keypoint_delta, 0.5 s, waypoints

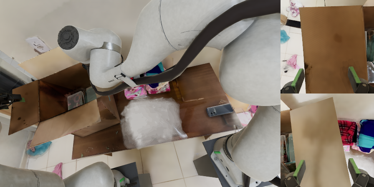R -289 522 480, -13 88 46, 98 3 22, 90. L -792 559 321, -15 92 37, 93 0 37, 91. Camera 1003, -16 86 48, 98 18 0

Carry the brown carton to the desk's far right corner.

R405516483499502488482494514 L595477518491493513499493516
